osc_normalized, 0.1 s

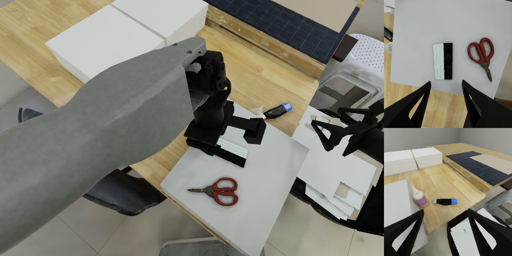R 485 -234 155, 83 31 -46, 34 -94 -2, 89. L 441 70 152, -15 -27 -95, -87 49 0, 65. Camera 277 169 578, 42 -10 -90, -8 -99 8

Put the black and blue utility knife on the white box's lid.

[0.027, -0.001, -0.014, -0.023, 0.025, 0.092, -0.98, 0.034, 0.131, 0.019, 0.000, 0.000, 0.000, -0.71]
